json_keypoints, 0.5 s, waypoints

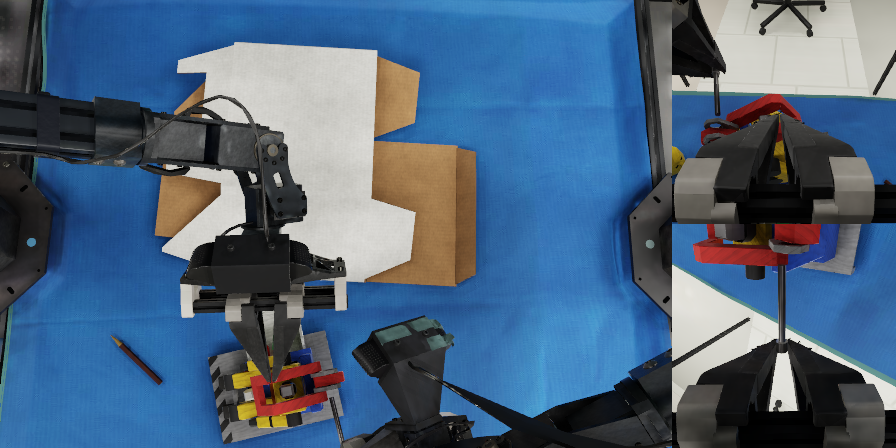R -237 -6 176, -10 48 -87, 26 -83 -49, 6. L -148 73 204, -92 -4 -38, -4 100 0, 0. Camera -129 24 789, 20 -2 -98, 1 -100 2
{"right": {"points": [-225.2, -63.3, 280.2, -240.2, 5.2, 182.0, -233.4, -16.6, 169.2]}, "left": {"points": [-37.1, 77.5, 250.4, -148.3, 82.6, 204.3, -147.4, 62.6, 204.3]}}

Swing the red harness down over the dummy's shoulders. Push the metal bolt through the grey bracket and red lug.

{"right": {"points": [-225.4, -63.3, 280.3, -239.4, 2.7, 180.5, -234.2, -14.0, 170.8]}, "left": {"points": [-45.5, 79.3, 233.6, -156.7, 82.8, 187.5, -155.6, 62.9, 187.6]}}
